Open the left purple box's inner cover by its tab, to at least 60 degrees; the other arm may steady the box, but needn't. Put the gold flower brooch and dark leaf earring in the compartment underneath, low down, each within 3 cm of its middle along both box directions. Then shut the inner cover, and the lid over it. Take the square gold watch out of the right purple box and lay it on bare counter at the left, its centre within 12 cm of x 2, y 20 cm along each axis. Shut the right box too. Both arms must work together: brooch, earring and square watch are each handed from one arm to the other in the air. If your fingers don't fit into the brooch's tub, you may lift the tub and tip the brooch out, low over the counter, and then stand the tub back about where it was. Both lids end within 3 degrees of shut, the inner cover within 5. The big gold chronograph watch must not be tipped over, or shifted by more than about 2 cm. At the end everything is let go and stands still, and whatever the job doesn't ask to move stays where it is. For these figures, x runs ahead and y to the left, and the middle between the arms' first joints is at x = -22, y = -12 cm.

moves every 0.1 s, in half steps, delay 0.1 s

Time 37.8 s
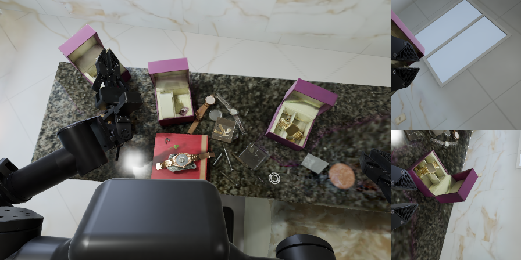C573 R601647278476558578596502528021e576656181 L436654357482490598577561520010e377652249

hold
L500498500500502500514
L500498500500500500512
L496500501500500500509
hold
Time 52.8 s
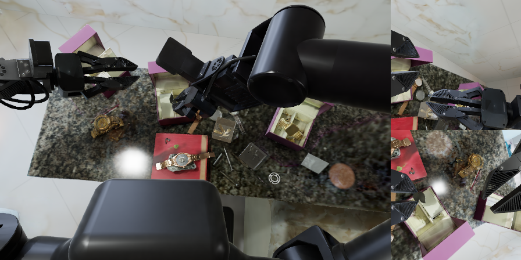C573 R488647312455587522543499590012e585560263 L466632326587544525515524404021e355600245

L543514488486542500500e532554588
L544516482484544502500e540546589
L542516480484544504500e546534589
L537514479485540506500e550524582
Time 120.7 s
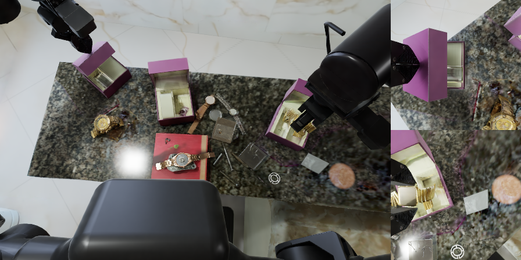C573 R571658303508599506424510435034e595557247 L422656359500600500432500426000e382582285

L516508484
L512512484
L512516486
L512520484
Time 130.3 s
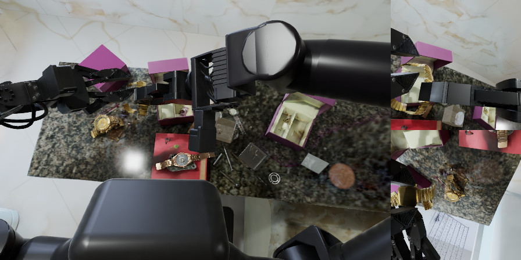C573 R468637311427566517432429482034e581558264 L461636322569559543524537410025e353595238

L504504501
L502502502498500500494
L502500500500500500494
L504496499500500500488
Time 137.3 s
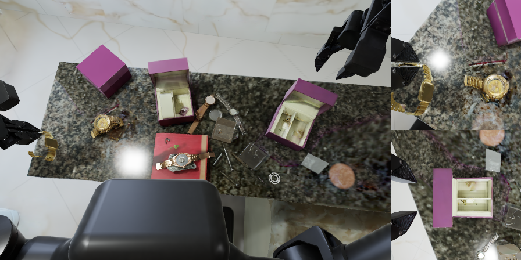C573 R585643331500600500412500547044e588563262 L391664298516597517550507413006e358578212

R497530496500500500488 L500518500
R495528497500500500488 L502518500
R495528497500500502488 L502518500
R497520496500500502488 L502514500
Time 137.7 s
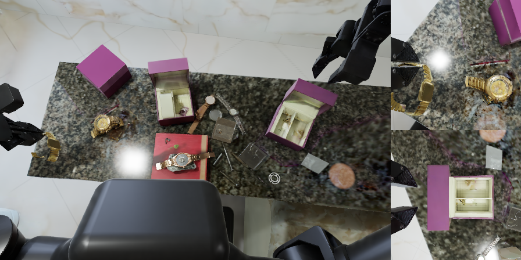C573 R585649331500600500412500547029e590564262 L391667298516597517550507413006e357579213

R492512487500500500488 L500514500
R487508480500500500488 L500518500
R487506476500500500489 L502520498
R489506475502500500491 L502520498502500500500
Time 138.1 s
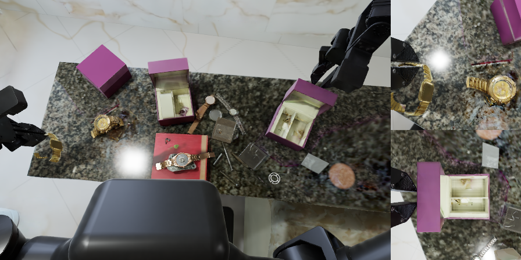C573 R583652328500600500412500547014e591564259 L391670298516597517550507413006e357580213

R487504476502498500493 L502520500
R484504474500500502495 L501520496
R487504480500500502495 L500516498
R489504479 L502516498
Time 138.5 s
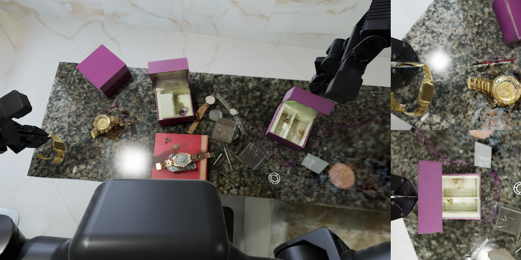C573 R580653323500600500412500547000e594561254 L391674298516597518550508414006e357580214

R489504477 L500518500
R489506475 L502518500
R487506476 L502518500
R487506476500500500504 L502518500
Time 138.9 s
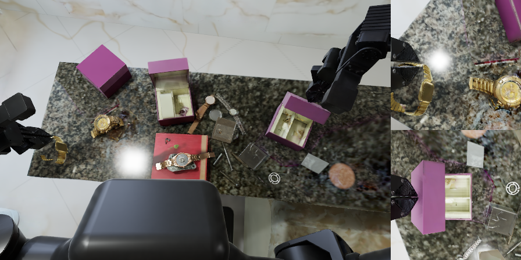C573 R578655318499600500412499547000e596560250 L390677298516597518550508414006e356581215

R487504476 L500518498
R489504475 L500518498
R492504483 L502514500
R492508485 L502508500
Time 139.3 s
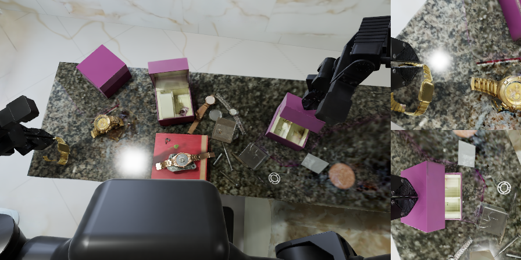C573 R575656313499600500412499547000e597560246 L390680298516597518550508413006e356582216

R492514483 L500506500
R489518479 L500506500
R489518479 L502506500
R489518481 L502506500
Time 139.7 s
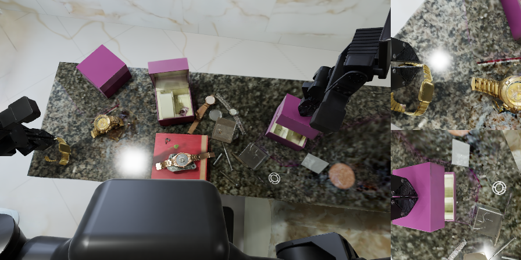C573 R573659309500600500412500547000e598560244 L390681298516597518550508413006e356582217

R489518481 L500506500
R489518481 L500506500
R492512487 L502504498
R492514489 L502506498
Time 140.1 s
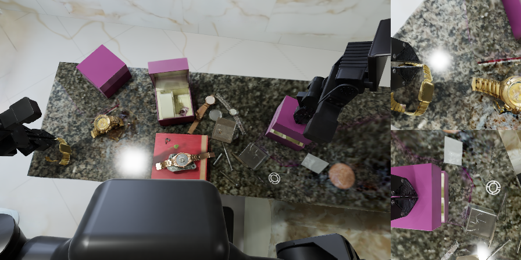C573 R571663306500600500412500547000e600561242 L390682298516597518550508414006e356582217

R492520489 L502506500
R492524485 L502508500
R494518489 L500510500
R497514492 L500510500
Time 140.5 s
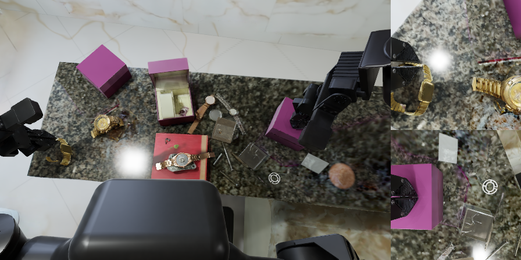C573 R570667303500600500412500547000e601561241 L391684298516597518550508413006e355583217

R498508498 L500506500500498500516
R498506498 L502504500500500500516
R500506498 L502502498500500500512
R499506496 L502502498500500500505
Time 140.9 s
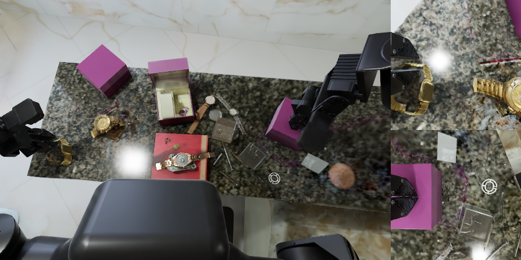C573 R570667303500600501412500547000e601562241 L390685298516597518550508414018e355583218

R499506496
R500506498
R500506498
R499484496500500500540 L502476500
R499460496500500500540 L500452500
R500444502502500500540 L497430506502500502539
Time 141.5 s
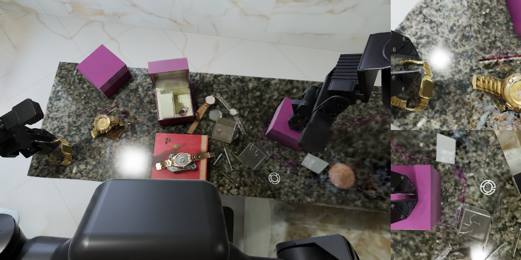C573 R570666302500600500412500547017e601561240 L391682297516597517550507414021e356582217

R503440508502500500533 L497424505502500502539
R503440506502500500522 L497412506504500499529
R503442506502500500512 L497406506502500500511
R501442504 L495402509
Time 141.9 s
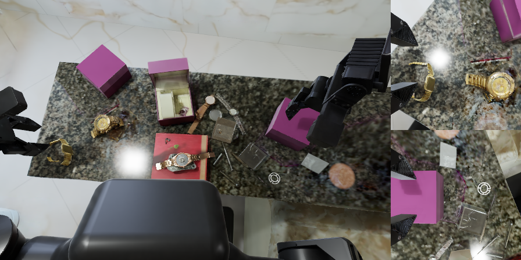C573 R570654302499600500411500546057e600557237 L391667297517597516550506413057e357579212

R503442506 L497404508
R503464506 L495442507
R503488506 L495478507
R500498502 L498496502
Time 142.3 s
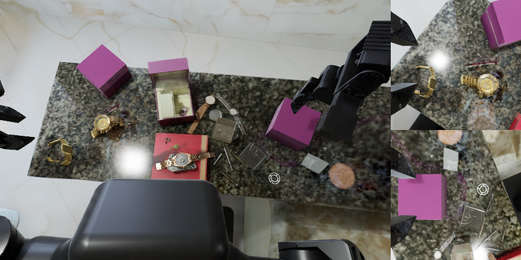C573 R570646303500600500411500547059e598555235 L391653298516597517549507413058e359577210

L498496502
hold
hold
hold
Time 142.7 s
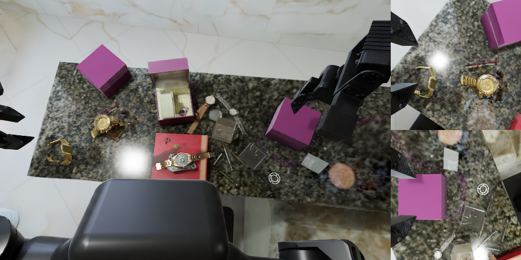C573 R570646303500600500412500547059e598555235 L391652298516597517550507413058e359577210

hold
hold
hold
hold
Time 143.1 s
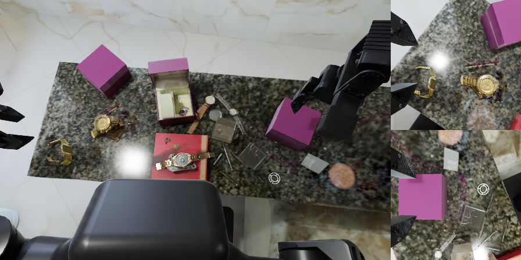C573 R570646303500600500411499547059e598555235 L391652298516597517550507413058e359577210

hold
hold
hold
hold
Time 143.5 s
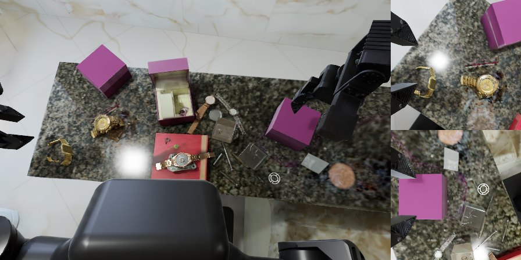C573 R570646303500600500411499547059e598555235 L391652298516597517550507413058e359577210

hold
hold
hold
hold
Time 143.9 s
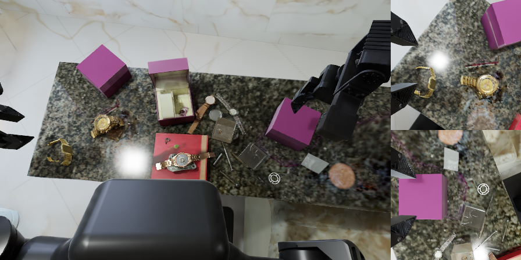C573 R570646303500600500411499547059e598555235 L391652298516597517550507413058e359577210

done
